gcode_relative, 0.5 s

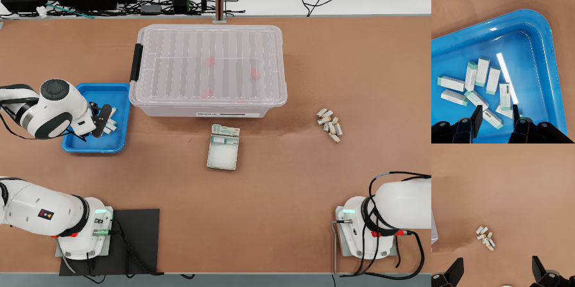R 518 -595 529, -4 0 -100, -13 -99 0, 89. L 345 526 96, 13 17 -98, -95 29 -7, 42. Camera -82 21 1040, 35 1 -94, 0 -100 -1

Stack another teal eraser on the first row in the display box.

T2 G91 G1 X-0.9 Y11.5 Z-10.9 A1.5 B-1.5 C-0.9 S42.4
